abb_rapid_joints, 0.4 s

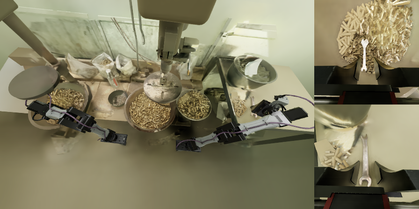R joints -70 107 118 -54 -46 -32, 259 -711 320, 85 -24 -47, -28 -96 -3, 48. L joints 78 95 72 -21 12 -4, 129 741 151, 34 64 -69, 94 -30 19, 42. Camera -119 -14 939, 46 0 -89, 9 -99 5
T_ROB_R: MoveAbsJ [-69.7,107.0,118.5,-53.9,-45.7,-31.6], vmax, fine, tool0;
T_ROB_R: g_MoveTo 47.9;
T_ROB_L: MoveAbsJ [78.1,95.5,72.2,-21.4,11.7,-3.8], vmax, fine, tool0;
T_ROB_L: g_MoveTo 41.6;

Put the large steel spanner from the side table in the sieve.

T_ROB_R: MoveAbsJ [-69.2,103.6,112.6,-48.7,-45.5,-30.9], vmax, fine, tool0;
T_ROB_R: g_MoveTo 48.5;
T_ROB_L: MoveAbsJ [78.8,97.7,69.0,-16.6,12.4,-2.4], vmax, fine, tool0;
T_ROB_L: g_MoveTo 42.0;
